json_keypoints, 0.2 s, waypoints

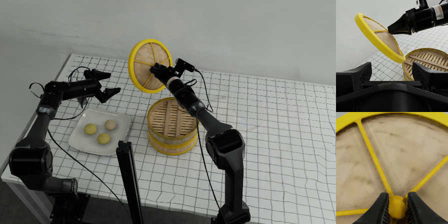R 483 49 310, 79 59 -18, 35 -67 -65, 14. L 343 193 328, 69 -64 -34, -71 -68 -18, 69. Camera -411 -153 1137, 63 11 -77, 18 -98 0
{"right": {"points": [388.3, -21.5, 331.6, 476.9, 60.5, 321.1, 488.8, 37.9, 299.0]}, "left": {"points": [260.2, 269.8, 369.2, 311.3, 163.0, 320.5, 374.9, 223.4, 336.2]}}

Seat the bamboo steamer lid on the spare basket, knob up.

{"right": {"points": [371.2, -33.9, 341.6, 455.0, 33.9, 288.0, 461.7, 16.7, 280.4]}, "left": {"points": [238.5, 272.9, 358.6, 296.1, 187.6, 282.2, 357.1, 234.4, 329.1]}}
